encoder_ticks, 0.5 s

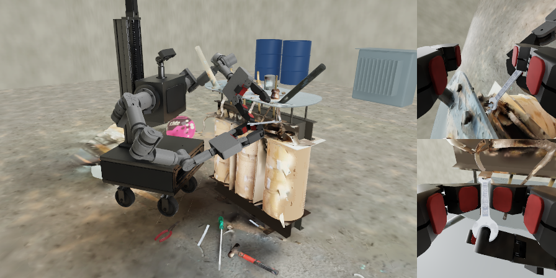R joints -37 50 0 -89 -102 47 -17, 666 -150 698, 70 62 37, -67 74 2, 2. L joints -40 98 25 -58 68 -26 -146, 649 -193 793, 66 -64 -39, -53 -3 -85, 106. Camera 945 -1737 1199, -32 88 -34, 94 34 0
1622,2612,2051,1030,890,2580,1855,2,1590,3162,2332,1386,2826,1756,386,106

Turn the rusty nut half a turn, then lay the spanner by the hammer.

1622,2612,2051,1030,890,2580,1855,0,1590,3161,2339,1378,2833,1765,374,106
